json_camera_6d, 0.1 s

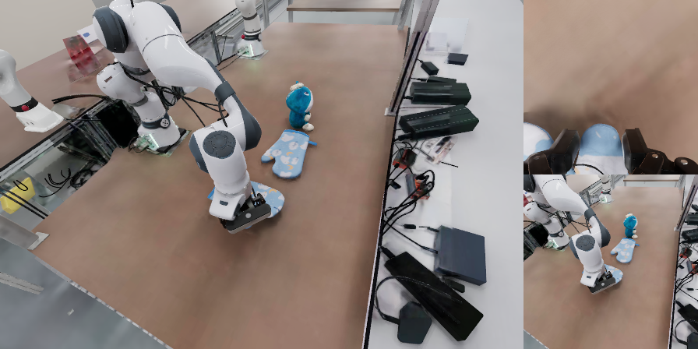R -48 160 767, 11 62 78, -89 41 -20, 44. Camera 730, -11 -65 -75
{"arm": {"position": [-0.048, 0.160, 0.767], "rotation": [0.444, 0.667, -0.598, -0.889, 0.410, -0.202], "gripper": 0.044}}

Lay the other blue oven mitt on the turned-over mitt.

{"arm": {"position": [-0.041, 0.090, 0.811], "rotation": [0.080, 0.762, -0.642, -0.991, 0.128, 0.030], "gripper": 0.004}}
